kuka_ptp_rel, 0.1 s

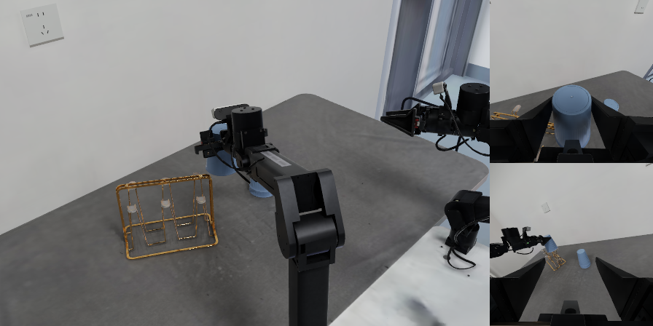R joints 3 18 37 -22 -21 18, 218 -232 315, 92 39 -10, 34 -88 -34, 90. L joints -28 96 77 4 -8 -2, 482 67 284, 90 -33 -28, -35 -94 -1, 62. Camera -265 710 859, 60 -58 -56, -70 -71 -1

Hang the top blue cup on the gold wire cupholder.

L: PTP_REL {A1 0.91, A2 -1.42, A3 -1.73, A4 0.43, A5 0.87, A6 0.22}
L: GRIP(21.3)
